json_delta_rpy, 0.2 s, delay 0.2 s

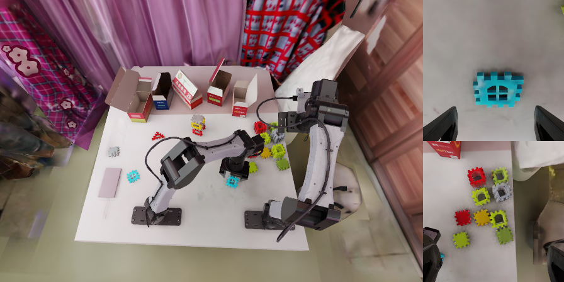R 278 -272 294, 44 1 -90, 2 -100 0, 98. L 166 -79 44, -21 5 -98, -22 -98 0, 69. Camera -140 3 944, 47 1 -88, 4 -100 0

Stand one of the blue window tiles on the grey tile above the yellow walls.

{"left": {"position": {"x": -1.9, "y": -2.0, "z": -5.3}, "rotation": {"roll": -0.6, "pitch": -0.3, "yaw": 0.0}}}
